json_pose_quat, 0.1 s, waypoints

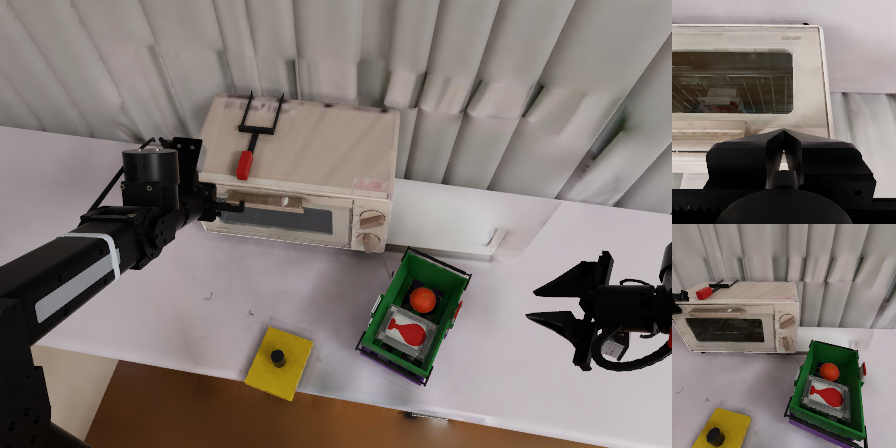R 331 -255 188, 24 66 -72, 94 -35 -1, 40. L 457 273 186, 74 -1 -68, 0 100 -1, 0. Camera 47 -2 793, 53 8 -84, 14 -99 0
{"right": {"position": [0.331, -0.255, 0.188], "rotation": [0.219, -0.763, -0.525, -0.306], "gripper": 0.040}, "left": {"position": [0.457, 0.273, 0.186], "rotation": [0.402, -0.001, 0.916, -0.006], "gripper": 0.000}}

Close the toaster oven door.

{"right": {"rotation": [0.218, -0.762, -0.527, -0.307]}, "left": {"position": [0.421, 0.273, 0.218], "rotation": [0.404, -0.002, 0.915, -0.004]}}
